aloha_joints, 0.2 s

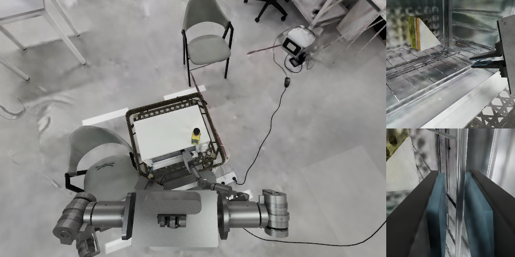R joints 104 -99 10 48 -78 -40 26, 369 8 120, 81 45 -37, -35 -12 -93, 10. L joints -51 -75 145 -90 144 50 -129, 211 152 208, 91 -42 -6, -42 -91 -1, 82. Camera 59 -47 1412, 34 -1 -94, 0 -100 2
[-0.883, -1.316, 2.535, -1.564, 2.512, 0.878, -2.252, 1.00, 1.809, -1.724, 0.179, 0.838, -1.366, -0.696, 0.449, 0.12]

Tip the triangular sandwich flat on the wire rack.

[-0.883, -1.316, 2.535, -1.564, 2.512, 0.878, -2.252, 1.00, 1.806, -1.731, 0.182, 0.836, -1.358, -0.704, 0.440, 0.00]
